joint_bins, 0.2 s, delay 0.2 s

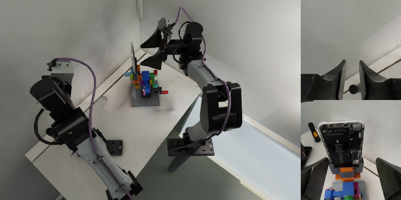R joints 7 83 55 35 -83 8, 301 3 294, 0 100 1, 100 0 -2, 86. L joints 39 23 57 -51 5 34, 130 317 307, 79 53 -30, 34 -79 -51, 23. Camera -192 -8 837, 47 -2 -88, -2 -100 1

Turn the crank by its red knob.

128 129 128 132 128 131 255 128 128 128 128 128 128 69
